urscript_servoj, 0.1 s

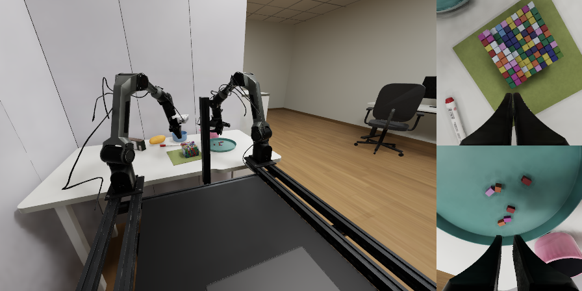R joints 20 110 -69 -23 48 -98, 373 -237 82, 19 -21 -96, 74 68 -1, 12. L joints -30 117 -84 -16 60 90, 313 43 115, -7 -25 -97, -91 40 -3, 0. Camera -613 165 442, 85 -34 -39, -37 -93 0
servoj([0.3488, 1.9187, -1.2011, -0.4101, 0.8340, -1.7121]) # right
rq_move(225) # right
servoj([-0.5276, 2.0377, -1.4586, -0.2841, 1.0507, 1.5665]) # left
rq_move(255) # left

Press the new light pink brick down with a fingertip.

servoj([0.2537, 1.9658, -1.2549, -0.3082, 0.8541, -1.7831]) # right
rq_move(228) # right
servoj([-0.6112, 2.1192, -1.5321, -0.2879, 1.0449, 1.5682]) # left
